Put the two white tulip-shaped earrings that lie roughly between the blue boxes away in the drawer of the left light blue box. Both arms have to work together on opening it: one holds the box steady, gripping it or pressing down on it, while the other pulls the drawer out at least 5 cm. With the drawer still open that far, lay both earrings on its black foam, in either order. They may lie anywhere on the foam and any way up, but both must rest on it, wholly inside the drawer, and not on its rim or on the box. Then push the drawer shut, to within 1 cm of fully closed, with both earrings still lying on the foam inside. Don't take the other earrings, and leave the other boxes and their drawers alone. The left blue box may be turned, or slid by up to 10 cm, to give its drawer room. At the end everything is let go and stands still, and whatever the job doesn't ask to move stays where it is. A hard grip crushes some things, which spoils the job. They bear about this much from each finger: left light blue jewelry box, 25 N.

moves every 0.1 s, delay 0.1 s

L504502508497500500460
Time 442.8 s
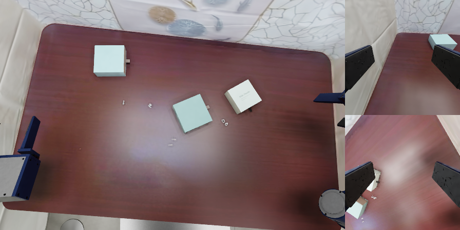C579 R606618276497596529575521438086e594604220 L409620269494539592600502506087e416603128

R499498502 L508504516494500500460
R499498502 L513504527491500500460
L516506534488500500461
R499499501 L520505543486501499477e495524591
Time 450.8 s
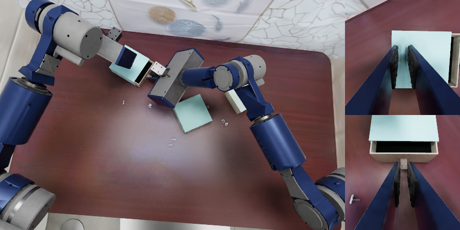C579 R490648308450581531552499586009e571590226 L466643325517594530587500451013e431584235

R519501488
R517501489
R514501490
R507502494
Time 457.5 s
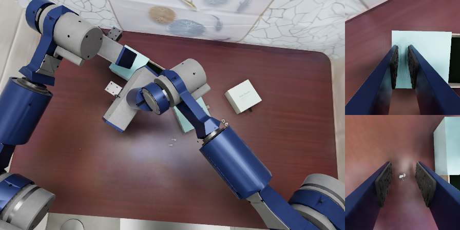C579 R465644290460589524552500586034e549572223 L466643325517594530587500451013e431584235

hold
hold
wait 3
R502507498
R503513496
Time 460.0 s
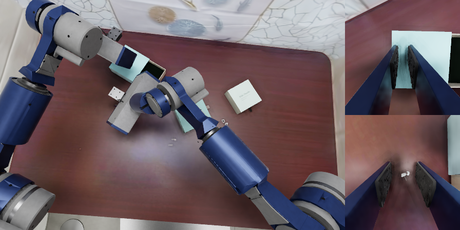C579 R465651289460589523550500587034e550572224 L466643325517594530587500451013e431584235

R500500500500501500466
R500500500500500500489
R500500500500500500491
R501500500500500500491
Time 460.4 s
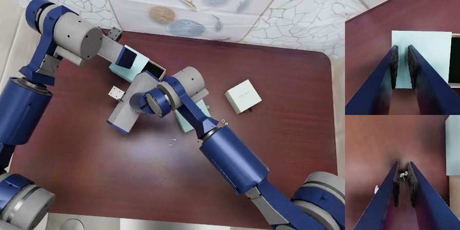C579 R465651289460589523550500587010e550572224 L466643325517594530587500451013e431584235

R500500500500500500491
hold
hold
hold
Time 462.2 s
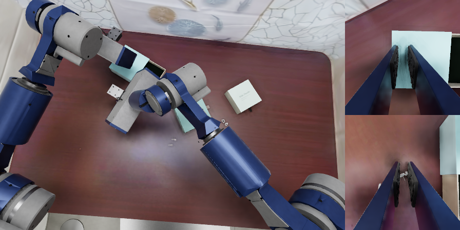C579 R466645289460589523550500587010e550573224 L466643325517594530587500451013e431584235

R522473521
R538492532
R546500538499501499491
R544501536
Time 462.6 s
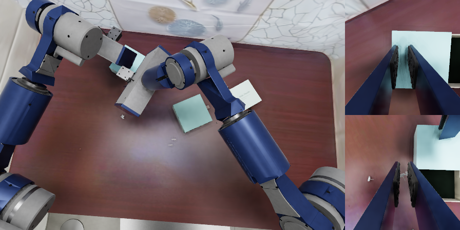C579 R476636299460589523550500587010e554573228 L466643325517594530587500451013e431584235

R538503533
R533507529500500499491
R519515515
R506522502
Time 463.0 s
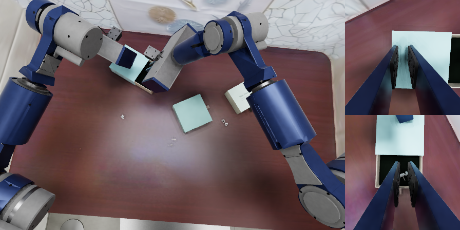C579 R490639312461589523550500586010e561571235 L466643325517594531587500451013e431584235

R500518496
R500510499
R500504500
hold
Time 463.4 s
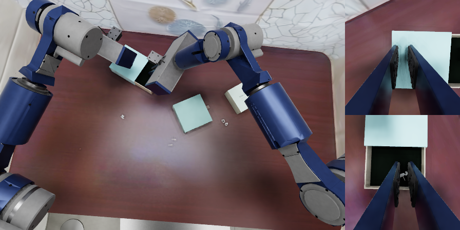C579 R490645311461589522550500587010e562572235 L466643325517594531587500451013e431584235

hold
hold
hold
R500500500500500500514 L499493499500500500519
R500500500500500500513 L499486499500500500519
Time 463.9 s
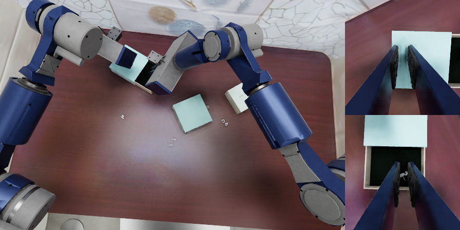C579 R490645312461589522550500587014e562572235 L466642325517594530587500451019e430584235

R500492499500500500505 L500484489498501501506
R499484499 L500483478497502502500
R509485491501501502500 L500492463495503504500
R520487482502501503500 L499501452493503505500
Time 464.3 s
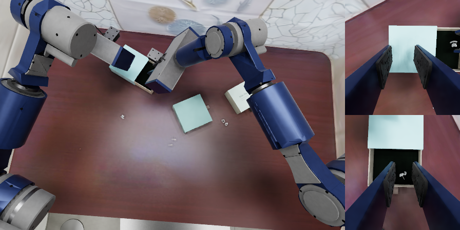C579 R491640311460589523550500586023e562575233 L466636318516595527586500449031e431586234

R529493475503501505500 L499503450493503504500
R534502468503501506500 L499503450493503505500
R532503470503501505500 L499503449492503505500
R526502475503500505500 L500503449492504505500
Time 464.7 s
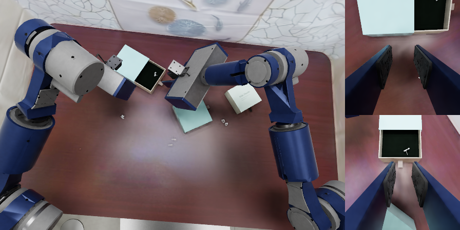C579 R503637301454585528552500585023e570594220 L466637296509598515584500445031e432593227

R519501483502500504500 L500508455494503504500
R514502489501501502500 L500513461495502504500
R507501495 L500519478497501502500
R502500499 L500523494
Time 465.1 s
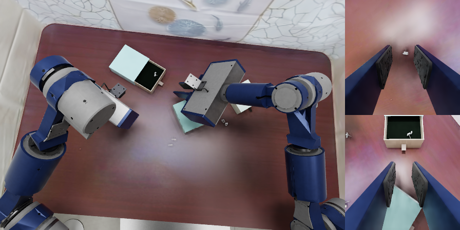C579 R510637295451582530552500585023e576602212 L467641279504600506582500442031e433599221

L500517499
L499510499
L500504500
hold
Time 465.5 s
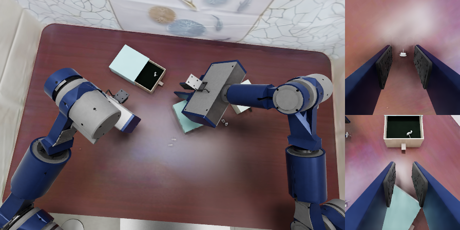C579 R511637295450581530552500585023e576602211 L467647278505600506582500442031e432601218

hold
hold
L500506500
L500511499
L499510499
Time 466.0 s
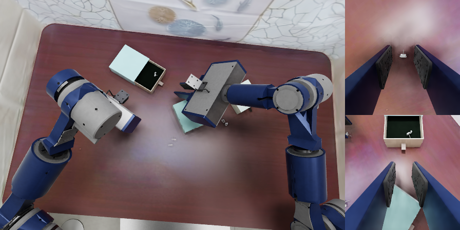C579 R511637295450581530552500585023e576602211 L467648278505600506582500442031e432601218

L500508500
L500507500
L500507500
L500504500
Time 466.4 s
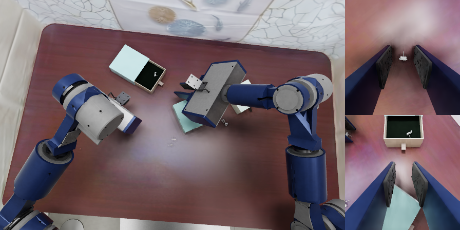C579 R511637295450581530552500585023e576602211 L467652278505600506582500442031e431602216

hold
hold
hold
L500500500500501500469
L500500500500501500469
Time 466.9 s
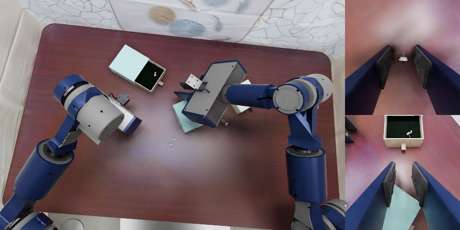C579 R511637295450581530552500585023e576602211 L466652278504600506582500442021e431602216

L501499498499500500491
L502500499499500500491
L501499500500500500491
hold
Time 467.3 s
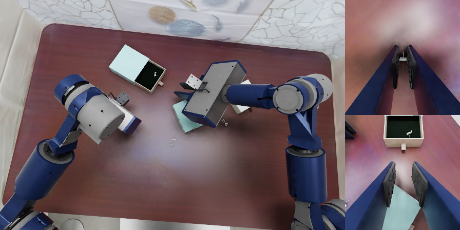C579 R511637295450581530552500585023e576602211 L466652278504600506581500442010e431602216

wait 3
L500492500
L500483500
L503472504
L505464507
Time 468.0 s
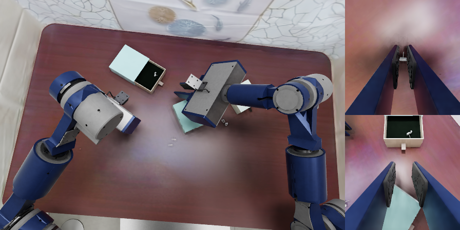C579 R511637295450581530552500585023e576602211 L466648278504600505581500442010e433600218

L517475525503498498491
L528490540504496497491
L532496544504496497491
L533496544505496497491
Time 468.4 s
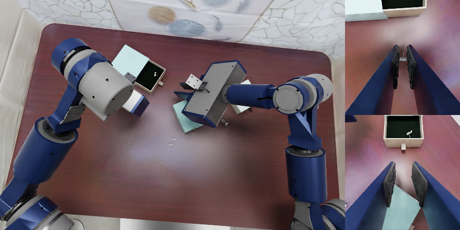C579 R511637295450581530552500585023e576602211 L474640290506599509583500445010e438592226

L528502538504497497491
L522507531503498498491
L513512517
L504516505
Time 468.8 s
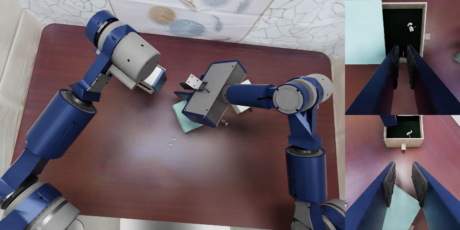C579 R511637295450581530552500585023e576602211 L484642305509599515586500449010e444583233

L500513500
L500508500
L500504500
hold
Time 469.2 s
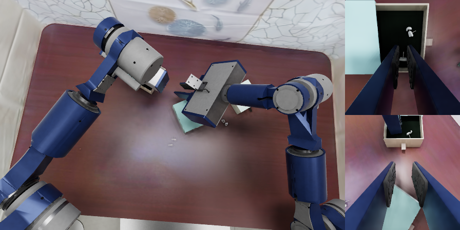C579 R511637295450581530552500585023e576602211 L485646305509598515586500449010e444583233

hold
hold
L500500500500500500514
L500500500500500500510
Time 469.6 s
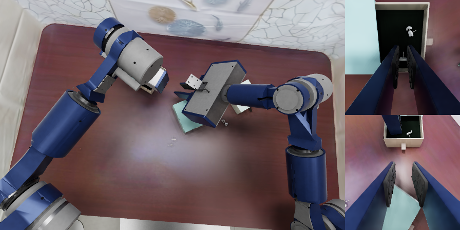C579 R511637295450581530552500585023e576602211 L485646305509598515586500449014e444583233

hold
hold
hold
hold
